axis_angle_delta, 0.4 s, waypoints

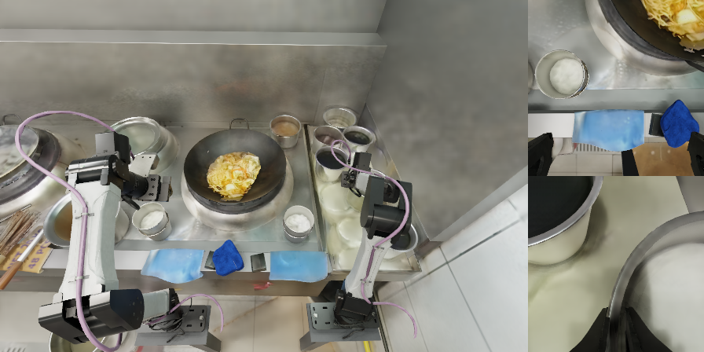R 503 -408 127, 61 -26 -75, -24 -96 14, 9. L 276 299 366, 46 -2 -89, -3 -100 1, 90. Camera -128 -9 917, 64 -2 -77, -2 -100 1

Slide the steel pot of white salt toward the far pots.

right position: -0.1 4.4 0.0; rotation: 0.74 0.04 0.67 5.4; gripper: 0.0
left position: 0.0 0.0 0.0
